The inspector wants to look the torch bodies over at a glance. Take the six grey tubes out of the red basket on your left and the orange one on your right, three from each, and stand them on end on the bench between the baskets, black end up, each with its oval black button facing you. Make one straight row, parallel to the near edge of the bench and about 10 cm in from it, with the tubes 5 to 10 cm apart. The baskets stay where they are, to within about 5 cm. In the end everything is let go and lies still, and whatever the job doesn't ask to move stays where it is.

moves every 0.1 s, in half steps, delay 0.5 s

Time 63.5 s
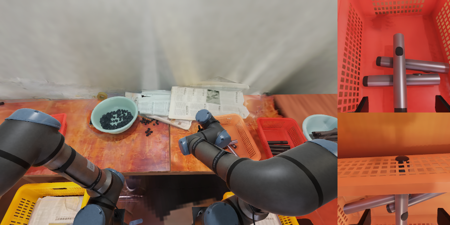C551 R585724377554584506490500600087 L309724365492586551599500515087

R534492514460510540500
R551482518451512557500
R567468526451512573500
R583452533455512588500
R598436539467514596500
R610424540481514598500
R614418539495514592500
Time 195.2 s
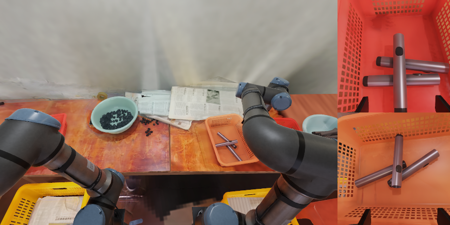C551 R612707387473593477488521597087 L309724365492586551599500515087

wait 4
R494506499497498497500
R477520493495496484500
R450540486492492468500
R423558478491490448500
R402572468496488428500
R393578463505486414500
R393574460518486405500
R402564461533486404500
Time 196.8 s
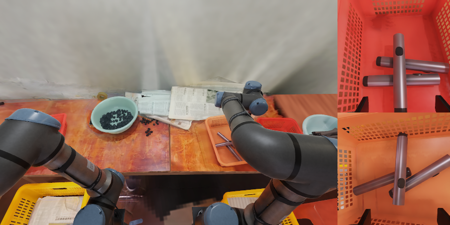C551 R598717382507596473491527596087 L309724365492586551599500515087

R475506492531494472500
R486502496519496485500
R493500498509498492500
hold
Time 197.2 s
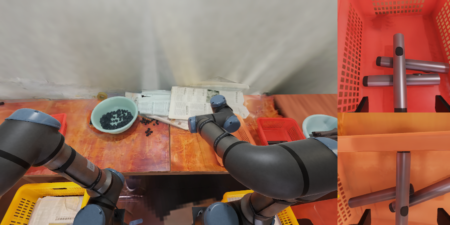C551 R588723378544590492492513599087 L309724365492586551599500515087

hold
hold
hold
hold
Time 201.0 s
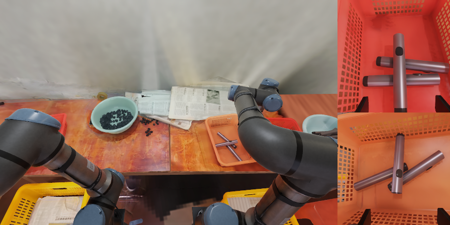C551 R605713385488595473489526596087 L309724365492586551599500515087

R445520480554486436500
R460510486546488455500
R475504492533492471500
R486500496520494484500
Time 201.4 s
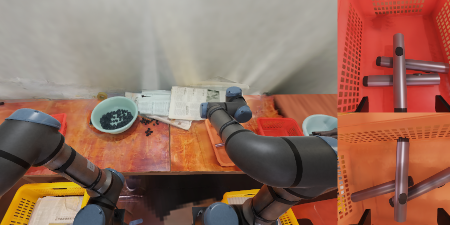C551 R592722380528594480493523597087 L309724365492586551599500515087

R493498498511498491500
R499498498505498496500
hold
hold
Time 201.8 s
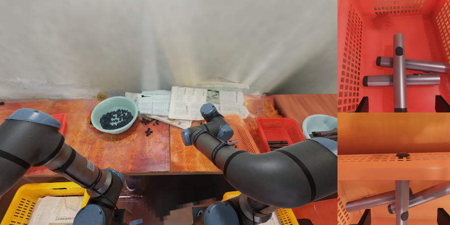C551 R585724378551586501491504600087 L309724365492586551599500515087

hold
hold
hold
hold
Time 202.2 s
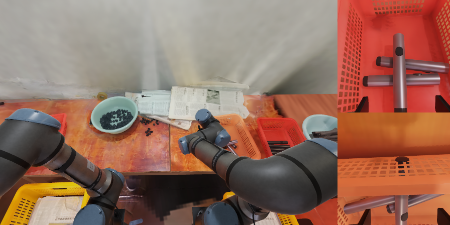C551 R585724377554584505490501600087 L309724365492586551599500515087

hold
R501500502497502503500
R510500502488504510500
R521498506474508521500
R533492512460510540500
R551482518451512557500
R567470526450514574500
R583452533455514588500
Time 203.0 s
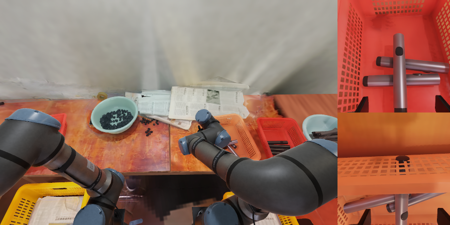C551 R585724377554584505490501599087 L309724365492586551599500515087

R598438539467514596500
R609424543481514600500
R615418541496514593500
R609422536504514581500
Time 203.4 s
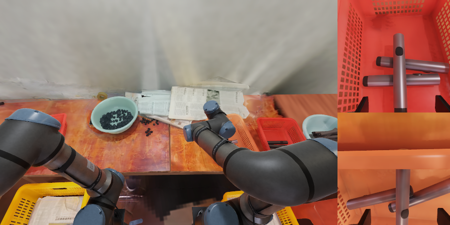C551 R590723379539591487493517598087 L309724365492586551599500515087

R588436526508512561500
R561456518509508539500
R534474511506506523500
R518486506504502512500
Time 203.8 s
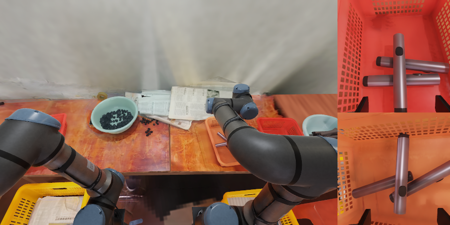C551 R600717383505596473490527596087 L309724365492586551599500515087

R507494502
hold
hold
hold
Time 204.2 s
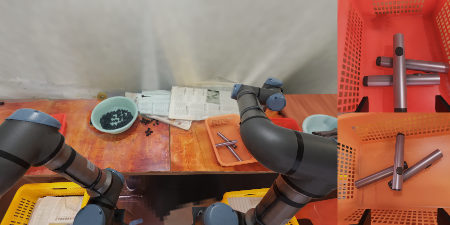C551 R611708386476594476488522597087 L309724365492586551599500515087

hold
hold
hold
R492506499496500495500
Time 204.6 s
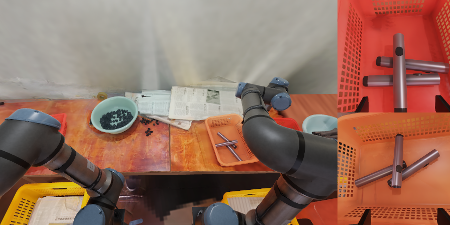C551 R612707387473594477488521597087 L309724365492586551599500515087

R473520496495498484500
R447540486492494468500
R421558476491490448500
R402570468496488428500
R395576462505486414500
R395574459518486405500
R403564460534486403500
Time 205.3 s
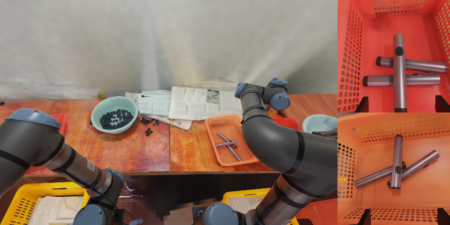C551 R610709386476594475488522597087 L309724365492586551599500515087

R414550464547486408500
R428534471554486420500
R444520478554488436500
R460508486545490454500
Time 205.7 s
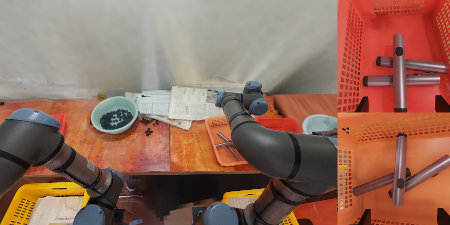C551 R598718383507596473491528596087 L309724365492586551599500515087

R477502493531492472500
R489500496520496484500
R496498498511498491500
R499498498506498495500
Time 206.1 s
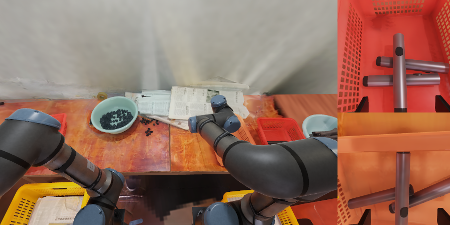C551 R588724378543590491493513599087 L309724365492586551599500515087

hold
hold
hold
hold
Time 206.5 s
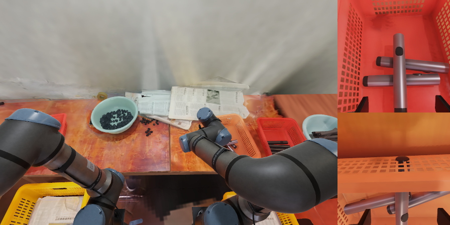C551 R585724377553585504491501600087 L309724365492586551599500515087

hold
hold
hold
R503500500495502504500
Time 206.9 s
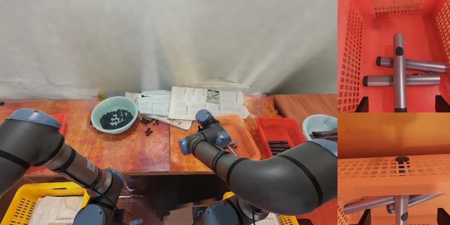C551 R585724377554584506490500600087 L309724365492586551599500515087

R510500502486504511500
R519498508473506524500
R534492514460510540500
R549482519451512557500
R567468526451512573500
R583452533457512586500
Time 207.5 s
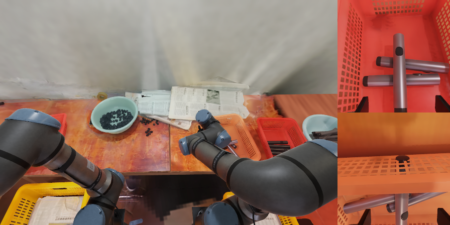C551 R585724377554584505490500600087 L309724365492586551599500515087

R598436539467514596500
R611424542481514598500
R615418541495514592500
R607422534505514579500
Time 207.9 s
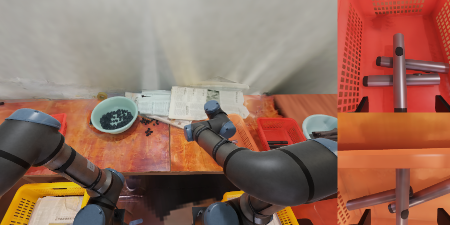C551 R589723379541591490493514599087 L309724365492586551599500515087

R587436525508510558500
R559456516507508538500
R536474509505504522500
R518488506503502510500
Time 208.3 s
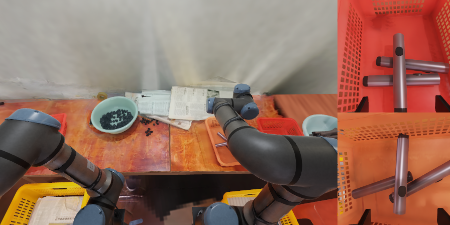C551 R600716383504596473490527596087 L309724365492586551599500515087

R508496504
hold
hold
hold
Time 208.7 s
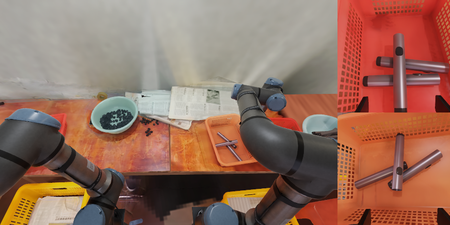C551 R611708386477594476488522597087 L309724365492586551599500515087

hold
hold
R490506498497500497500
R472520494496498485500
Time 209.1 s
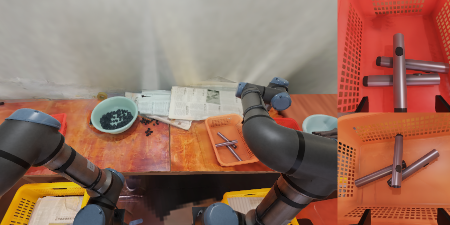C551 R612707387473594477488521597087 L309724365492586551599500515087

R446538484492494468500
R421556476491490448500
R403570466496486428500
R393576460505486414500
R395574459518486405500
R403562460533486404500
R415548466547486408500
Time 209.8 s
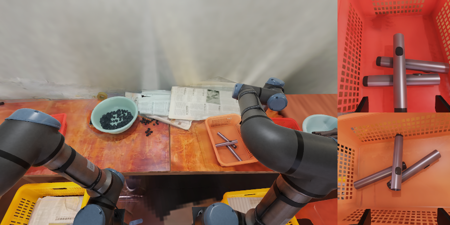C551 R609710386479594475489523597087 L309724365492586551599500515087

R429532473554486420500
R444520478554488436500
R460510486545490454500
R477504490531492472500
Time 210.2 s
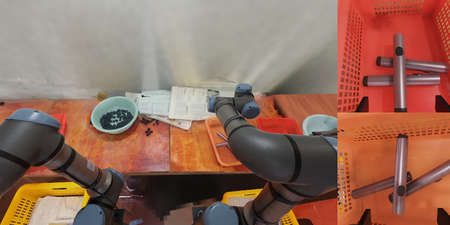C551 R596719382512596474491527596087 L309724365492586551599500515087

R488500494520496484500
R495498497511498491500
R499498498505498496500
hold
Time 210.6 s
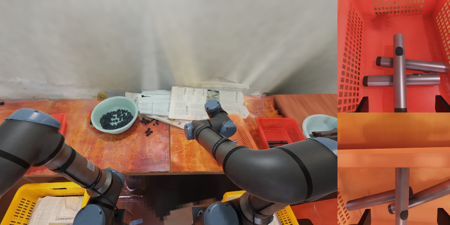C551 R586724378548588497492508599087 L309724365492586551599500515087

hold
hold
hold
hold
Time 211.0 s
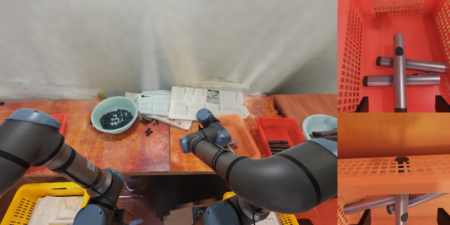C551 R585724378553584504491501600087 L309724365492586551599500515087

hold
R503500500497502503500
R510498502488504510500
R519496508475508523500
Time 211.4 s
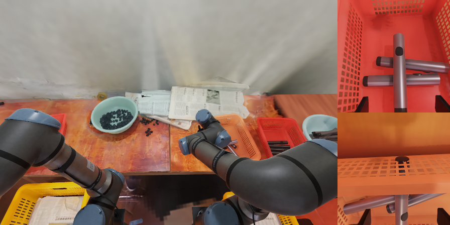C551 R585724377554584505490500600087 L309724365492586551599500515087

R533492512460510540500
R549482519451512557500
R567470526450512574500
R583452533455512588500
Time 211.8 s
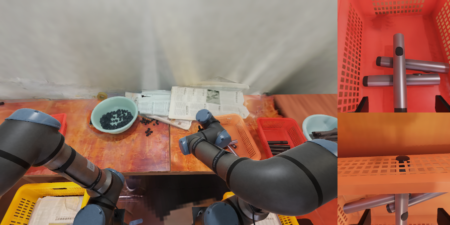C551 R585724377554584505490501599087 L309724365492586551599500515087

R598436539467514596500
R610424540481514598500
R614418539495514592500
R607422534505514579500
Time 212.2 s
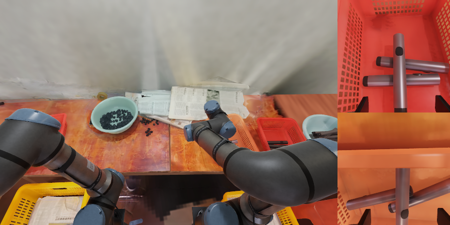C551 R590723379538592487493517598087 L309724365492586551599500515087

R587436528508512558500
R558458517507508538500
R534474511505504522500
R517488505503502510500
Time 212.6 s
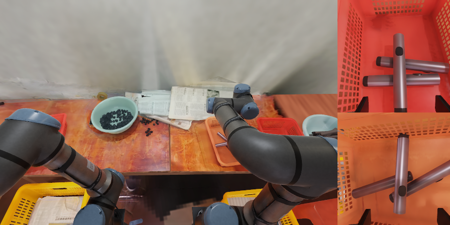C551 R600716383504596473490527596087 L309724365492586551599500515087

R507496502502502506500
hold
hold
hold
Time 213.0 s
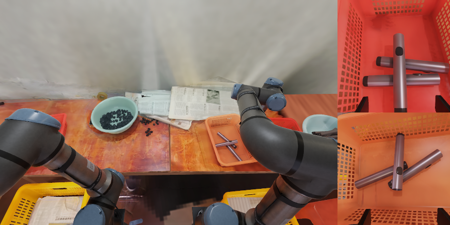C551 R611708386476594476488522597087 L309724365492586551599500515087

hold
hold
hold
hold
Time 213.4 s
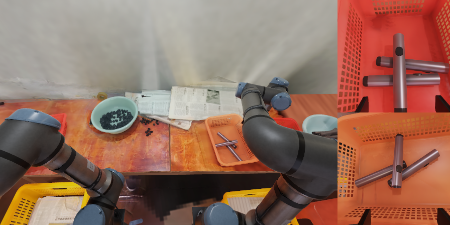C551 R612707386473594477488521597087 L309724365492586551599500515087

hold
R493506498496498495500
R474518493495496484500
R447538486492492468500
R423556478491490448500
R402568468496488428500
R395574462505486414500
R395572459518486405500
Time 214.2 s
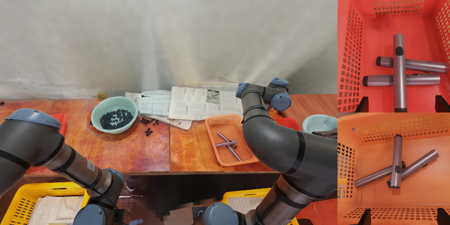C551 R612708387473594477489521597087 L309724365492586551599500515087

R402562461533486404500
R415548466548486410500
R429534473554486420500
R445520480554488436500
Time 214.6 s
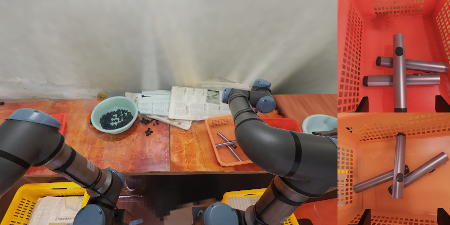C551 R601715384497596472490527596087 L309724365492586551599500515087

R462508487546490455500
R477502493531492472500
R487498497519496485500
R494498499509498492500
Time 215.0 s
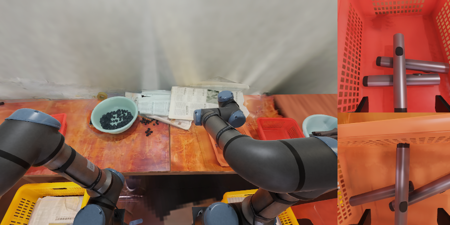C551 R590723379536592486493518598087 L309724365492586551599500515087

R499498498505498496500
hold
hold
hold
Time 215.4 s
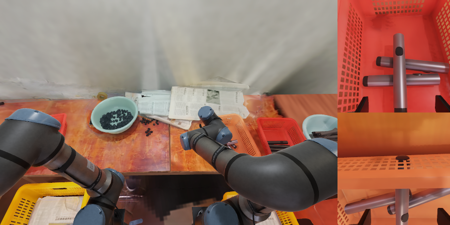C551 R585724378552585503491502600087 L309724365492586551599500515087

hold
hold
hold
R503500500497502503500
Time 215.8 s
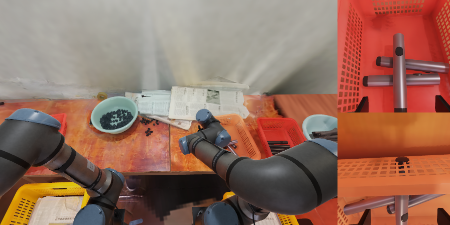C551 R585724377554584505491500600087 L309724365492586551599500515087

R511500504486504511500
R519496508473506524500
R533492512460510540500
R549482519453512556500
R565468527451512573500
R583452533457514586500
R598436539467514596500
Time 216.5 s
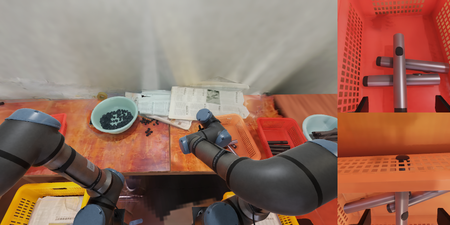C551 R586724378552585502491503600087 L309724365492586551599500515087

R611424542481514598500
R614418539495514592500
R607422534505512579500
R585436526507510559500
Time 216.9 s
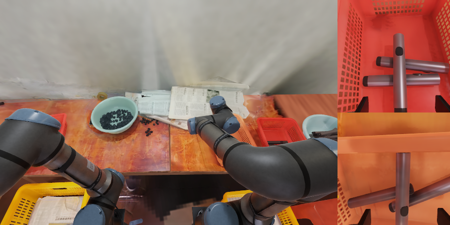C551 R592722380530594482493521597087 L309724365492586551599500515087

R558456517507508538500
R534474511505504522500
R518488506503502510500
R508496504502502506500
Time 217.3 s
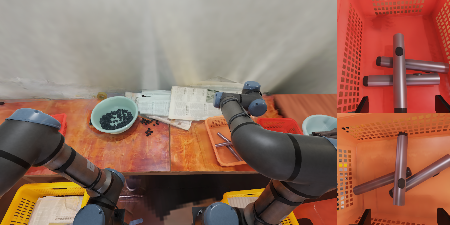C551 R605713385490596473489526596087 L309724365492586551599500515087

hold
hold
hold
hold
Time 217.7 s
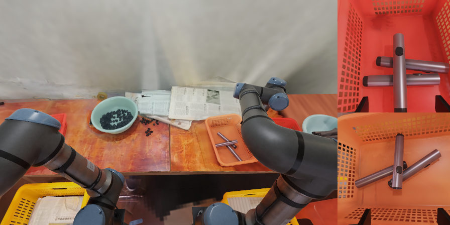C551 R612708386475594476488522597087 L309724365492586551599500515087

hold
hold
hold
R492506499499498496500
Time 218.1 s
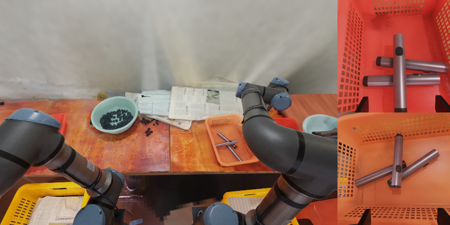C551 R612707387473594477488521597087 L309724365492586551599500515087

R474518493495496484500
R446538484492492468500
R423556475491490448500
R403570466496488428500
R393576460505486414500
R395572459518486405500
R402562461533486404500
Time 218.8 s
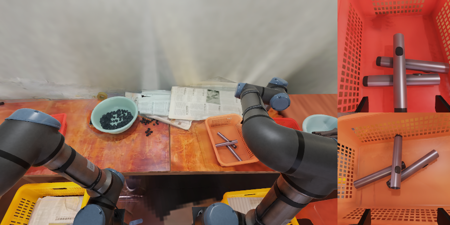C551 R610709387476594476488522597087 L309724365492586551599500515087

R415548466545486409500
R428534471554486420500
R444520478554488436500
R460510486545490454500
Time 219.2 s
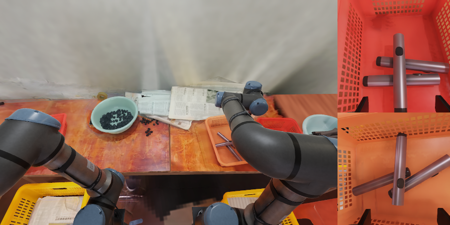C551 R598718383507596473491527596087 L309724365492586551599500515087

R477502490531492472500
R488500494520496484500
R496498498511498491500
R499498498505498496500
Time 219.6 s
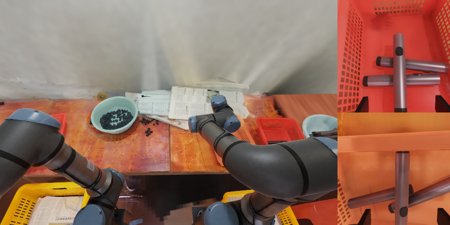C551 R589723379539591489493515599087 L309724365492586551599500515087

hold
hold
hold
hold
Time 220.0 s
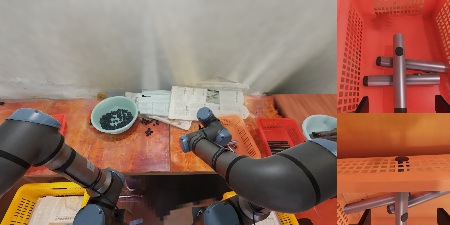C551 R585724378553585504491501600087 L309724365492586551599500515087

hold
hold
hold
R503500500497502503500
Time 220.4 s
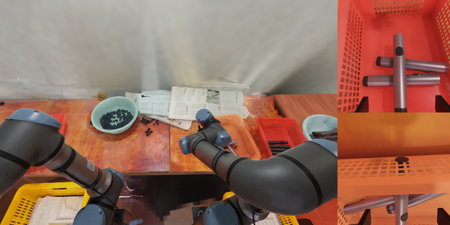C551 R585724377554584505490500600087 L309724365492586551599500515087

R510500502488504510500
R521498506474508521500
R533492512459510538500
R549482519451512557500
R565468527450512574500
R583452533455514588500
R598436539467514596500
R611424542481514598500
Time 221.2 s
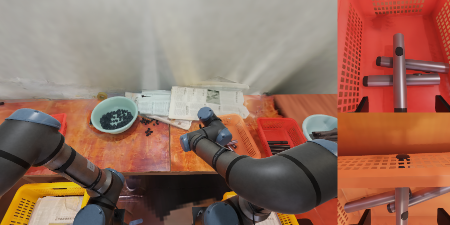C551 R586724378551586500491505600087 L309724365492586551599500515087

R615418541495514592500
R609422536505514579500
R587436528509512559500
R561456518509508539500
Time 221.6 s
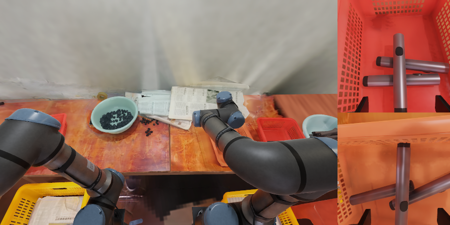C551 R593721380525594479492524597087 L309724365492586551599500515087

R534474511506506523500
R518488506504502512500
R508496504502502506500
hold
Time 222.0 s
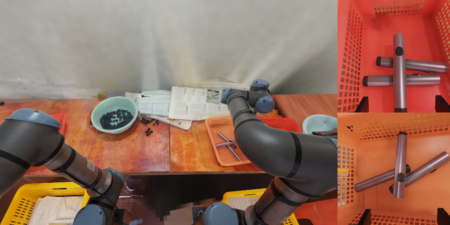C551 R608710385483595473488525596087 L309724365492586551599500515087

hold
hold
hold
hold
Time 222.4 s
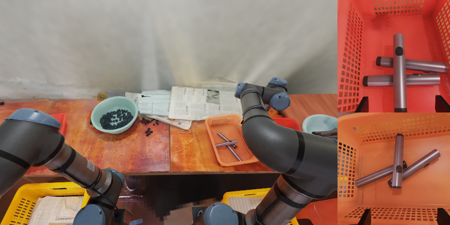C551 R612707386474594476488521597087 L309724365492586551599500515087

hold
R492504499499498496500
R472518494495496484500
R447538486492492468500
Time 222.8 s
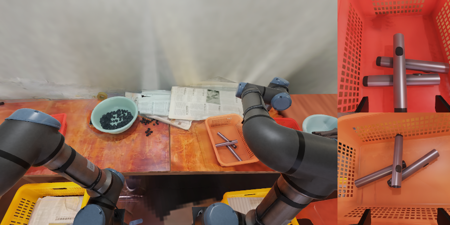C551 R612707387473593477488521597087 L309724365492586551599500515087

R421556476491490448500
R401570467496488428500
R393576460505486414500
R394574458518486405500
R403564460533486404500
R414550464547486408500
